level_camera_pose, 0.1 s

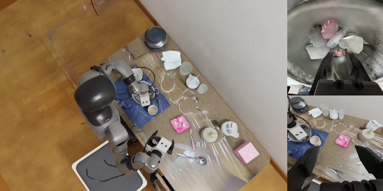R 101 977 2, 41 58 70, 85 3 -52, 82. L -12 1163 262, -6 100 7, -97 -5 -22, 26. Camera 1182, 0 98 21, 100 0 0
R525744250541558570585503448082 L497791316494600507403495478026

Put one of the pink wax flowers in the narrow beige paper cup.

L496791316493599508402495479014
